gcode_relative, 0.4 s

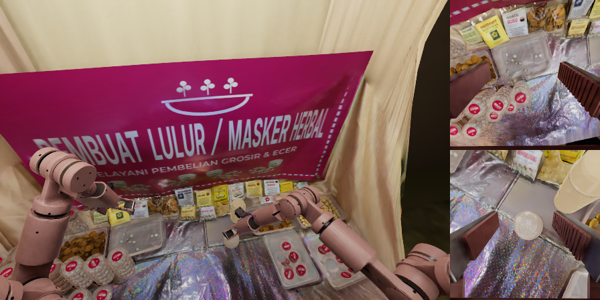R 488 -25 107, 34 40 -85, 66 -74 -9, 68. L 463 344 238, 31 -1 -95, 0 -100 1, 81. Base. Camera 57 1 833, 77 0 -63, 1 -100 0

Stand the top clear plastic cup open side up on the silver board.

T1 G91 G1 X-0.7 Y0.3 Z-8.7 A-2.5 B0.4 C0.0 S69.0
